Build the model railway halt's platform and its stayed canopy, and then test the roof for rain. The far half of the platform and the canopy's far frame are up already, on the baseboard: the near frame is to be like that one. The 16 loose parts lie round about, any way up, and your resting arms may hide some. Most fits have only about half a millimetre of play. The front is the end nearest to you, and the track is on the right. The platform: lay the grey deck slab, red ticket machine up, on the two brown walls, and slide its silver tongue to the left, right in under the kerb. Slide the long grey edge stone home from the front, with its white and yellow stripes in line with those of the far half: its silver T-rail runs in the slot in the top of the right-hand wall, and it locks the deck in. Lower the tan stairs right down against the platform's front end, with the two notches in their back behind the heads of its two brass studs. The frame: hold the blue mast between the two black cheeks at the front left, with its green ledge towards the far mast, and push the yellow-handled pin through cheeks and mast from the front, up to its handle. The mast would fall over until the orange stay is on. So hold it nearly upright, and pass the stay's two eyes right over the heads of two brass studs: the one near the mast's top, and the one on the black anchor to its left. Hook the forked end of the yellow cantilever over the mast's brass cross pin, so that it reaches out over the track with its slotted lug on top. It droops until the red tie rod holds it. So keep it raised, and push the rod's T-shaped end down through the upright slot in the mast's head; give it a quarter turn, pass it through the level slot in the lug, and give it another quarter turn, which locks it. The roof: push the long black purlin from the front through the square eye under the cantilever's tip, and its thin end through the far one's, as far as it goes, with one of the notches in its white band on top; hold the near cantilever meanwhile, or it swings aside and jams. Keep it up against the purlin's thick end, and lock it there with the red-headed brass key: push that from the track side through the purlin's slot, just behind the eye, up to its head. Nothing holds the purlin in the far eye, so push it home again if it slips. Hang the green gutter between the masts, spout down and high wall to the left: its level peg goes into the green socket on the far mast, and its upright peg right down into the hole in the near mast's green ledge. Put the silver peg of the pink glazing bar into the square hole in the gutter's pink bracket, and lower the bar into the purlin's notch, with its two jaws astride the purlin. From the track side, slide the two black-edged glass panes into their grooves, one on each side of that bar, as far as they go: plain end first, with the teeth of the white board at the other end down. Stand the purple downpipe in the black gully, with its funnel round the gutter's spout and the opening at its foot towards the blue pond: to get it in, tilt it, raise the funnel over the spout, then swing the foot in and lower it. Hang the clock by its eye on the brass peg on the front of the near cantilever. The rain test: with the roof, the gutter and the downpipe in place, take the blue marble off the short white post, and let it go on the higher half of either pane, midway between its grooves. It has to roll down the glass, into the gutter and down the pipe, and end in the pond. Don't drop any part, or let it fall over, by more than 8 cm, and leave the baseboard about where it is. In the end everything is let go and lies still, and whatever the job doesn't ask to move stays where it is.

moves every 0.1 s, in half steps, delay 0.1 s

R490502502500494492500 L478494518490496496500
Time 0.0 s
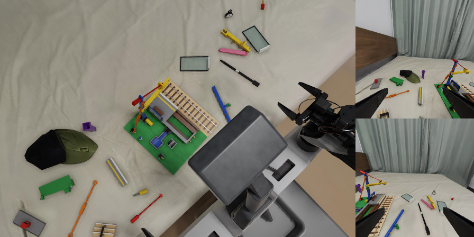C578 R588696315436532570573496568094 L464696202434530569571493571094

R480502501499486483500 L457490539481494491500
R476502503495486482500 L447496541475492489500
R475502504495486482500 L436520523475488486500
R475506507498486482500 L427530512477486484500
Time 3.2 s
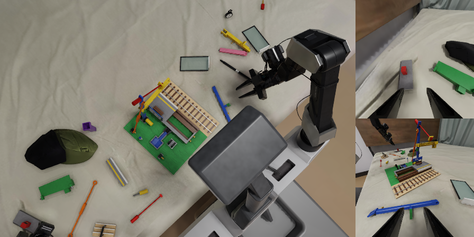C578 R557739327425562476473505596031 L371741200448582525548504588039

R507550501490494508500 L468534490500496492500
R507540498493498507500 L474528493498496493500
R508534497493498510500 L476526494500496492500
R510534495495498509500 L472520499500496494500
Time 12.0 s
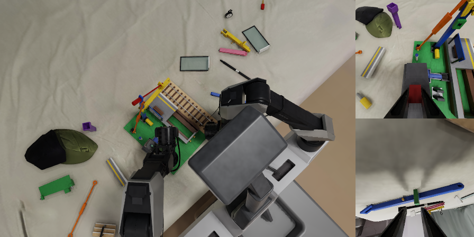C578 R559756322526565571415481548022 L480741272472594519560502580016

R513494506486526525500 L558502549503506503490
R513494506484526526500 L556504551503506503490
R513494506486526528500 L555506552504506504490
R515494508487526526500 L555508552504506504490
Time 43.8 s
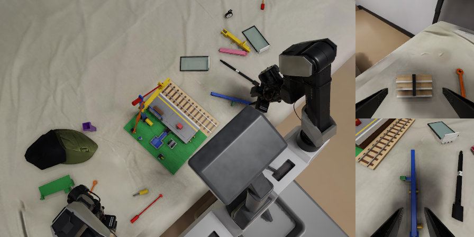C578 R574754325468594510527500596033 L427754197494586450400499509094

L507502501
L510502504
L509502505
L510502504
L510502504
L507502504
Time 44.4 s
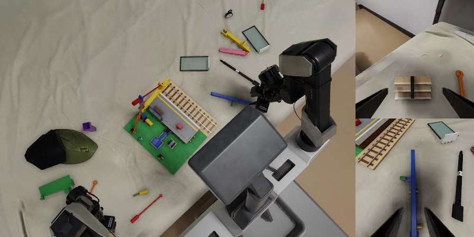C578 R574754325468594510527500596033 L427754196495586450400499508094

L504502504
L504502504
L503502503
hold
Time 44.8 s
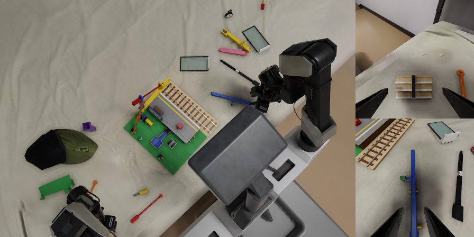C578 R574754325468594510527500596033 L427754196495587450400499508094

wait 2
L502516491500498497500
L503528484
L505532480
L502518486
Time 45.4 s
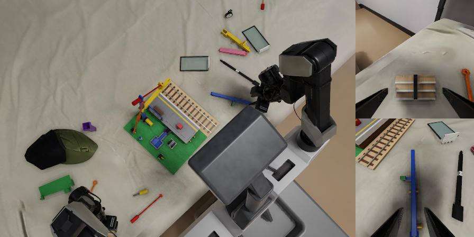C578 R574754325468594510527500596033 L428758195496587450400500508094

L499514489
L498516487
L499516486
L501512487
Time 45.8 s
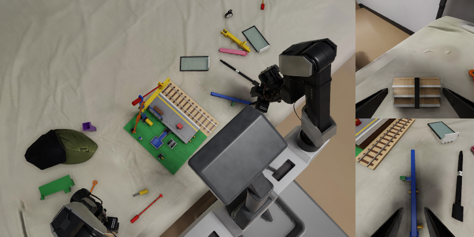C578 R574754325468594510527500596033 L428761193496587450400500508094

L498510490
L497512489
L498512487
L499510489
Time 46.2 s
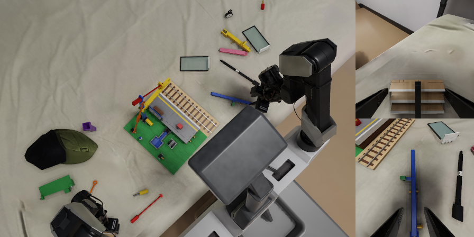C578 R574754325468594510527500596033 L428763192496587450400500508094

L498506493499500499460
L497502495500500500460
L497500497500500500460
L497500497500500500460
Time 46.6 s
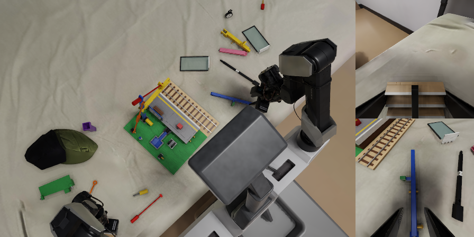C578 R574754325468594510527500596033 L428764192496587450400501508080

L497500497500500500460
L497500497500500500460
L498500496
hold
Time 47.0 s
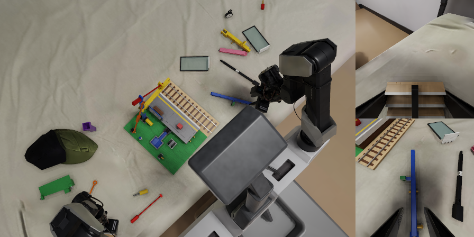C578 R574754325468594510527500596033 L428764191497587450400501508080

hold
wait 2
L505466507500504500490
L509432511500508500490
L524436533501522501490
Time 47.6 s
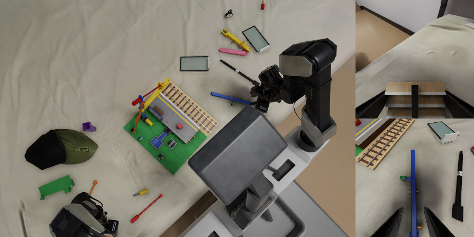C578 R574754325468594510527500596033 L429761191498586449400502509080

L537460555503534505490
L536482543501528501490
L538486542503526500490
L541484547501532501490
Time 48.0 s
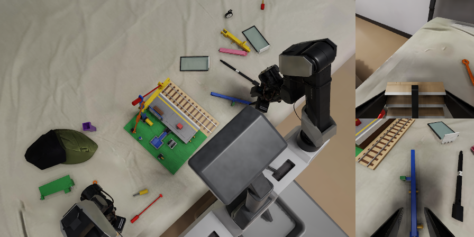C578 R574754325468594510527500596033 L435754198488586451404501527080

L535486542501526501490
L536488543501526501490
L544486547501532501490
L537488539503526500490
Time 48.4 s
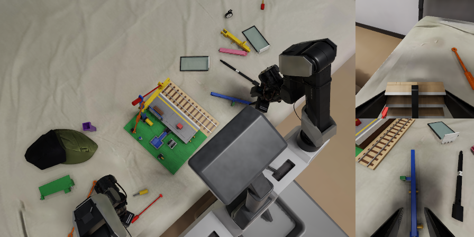C578 R574754325468594510527500596033 L443752207478587455411501545080

L539488540501526501490
L545486549500532503490
L539492540500528500490
L538492542501528499490
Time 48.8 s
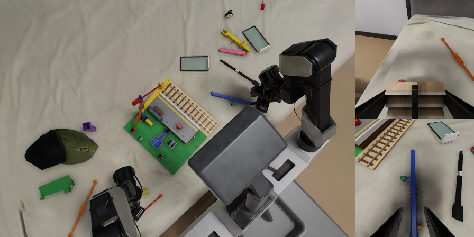C578 R574754325468594510527500596033 L449751213471587459419501559080

L544490547501532501490
L538492542501526501490
L540494542501526499490
L545492549500532500490
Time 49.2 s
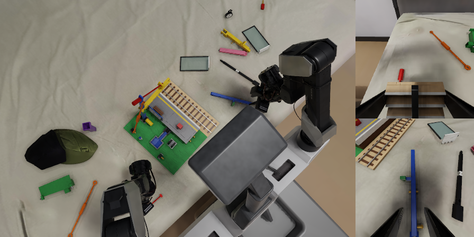C578 R574754325468594510527500596033 L457749221464587465432501573080

L539494540501526501490
L540496542501528501490
L546494547500534500490
L540496539501526499490
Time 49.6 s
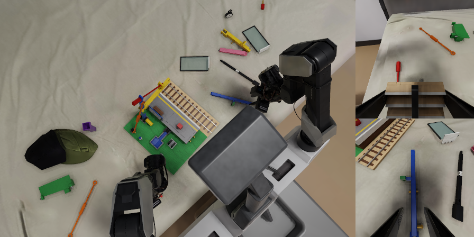C578 R574754325468594510527500596033 L465748230458587473448501585080

L540496539500526500490
L546494547499532501490
L540496539503526500490
L543498539503526500490
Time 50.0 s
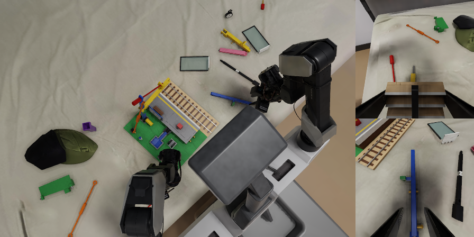C578 R574754325468594510527500596033 L472748237454587481463501593080

L548496546500532500490
L540498539500526500490
L542500537501526501490
L548498546501532501490
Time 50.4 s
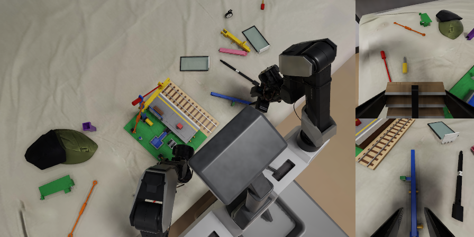C578 R574754325468594510527500596033 L479747244451586489480501598080

L542498537503524500490
L542500537501526501490
L548500546500534500490
L542500537501524499490
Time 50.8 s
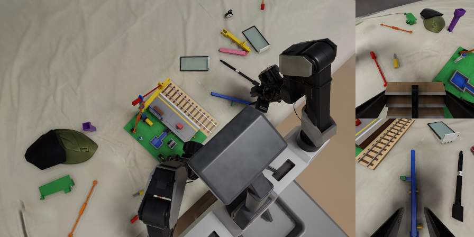C578 R574754325468594510527500596033 L487748252450587499500502600080

L542500537503522500490
L549500547501532501490
L542500537501524501490
L543502536503524500490
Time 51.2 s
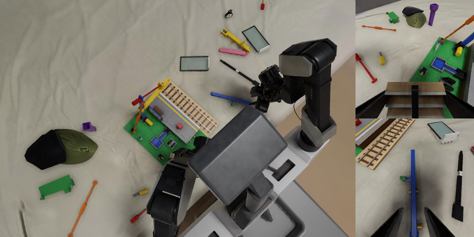C578 R574754325468594510527500596033 L495748260451587508516500599080

L548502546501532501490
L540500536503522500490
L543502536503524500490
L551504545500532500490
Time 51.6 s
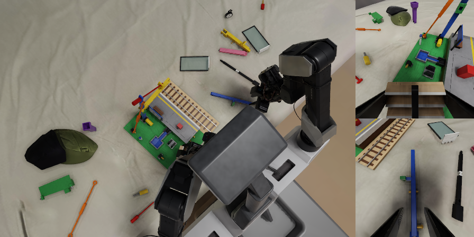C578 R574754325468594510527500596033 L501749267453587516535502594080

L542500537503522500490
L544504534503522500490
L550506543500530500490
L543502536504522498490
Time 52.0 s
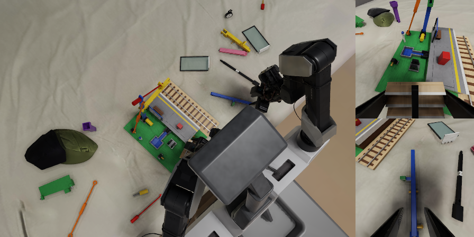C578 R574754325468594510527500596033 L509750275457587524552502585080

L537506531504520498490
L536508529500522500490
L536506529501518499490
L532504524501516499490
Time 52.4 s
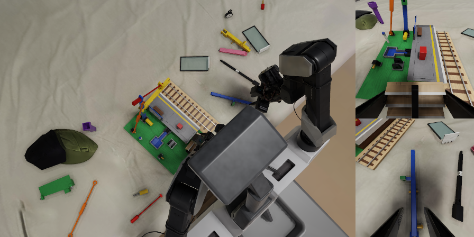C578 R574754325468594510527500596033 L514752280460587530562501579080

L518510516501508499490
L508512512
L500512508
L497512506501502501490
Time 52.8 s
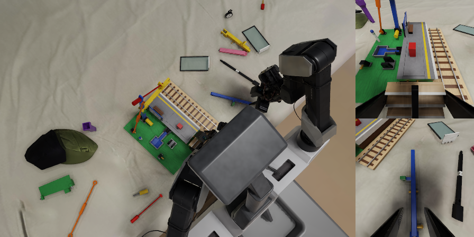C578 R574754325468594510527500596033 L517754283462587532566501575080

L496512507
L496512504
L496510504
L497506503
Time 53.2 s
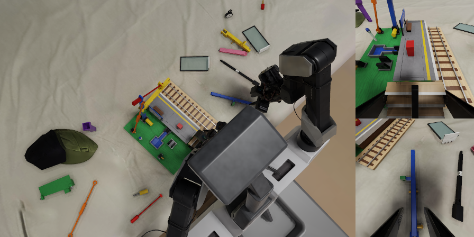C578 R574754325468594510527500596033 L517757284462586533567501574080

hold
hold
L501496501
L501496501
L500496503
L501496501
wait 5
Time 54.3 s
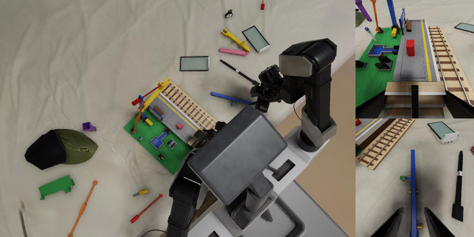C578 R574754325468594510527500596033 L516757285462586533567501575080

L497504503
L493506507
L495510503
L496512502
L497512500
L497512500
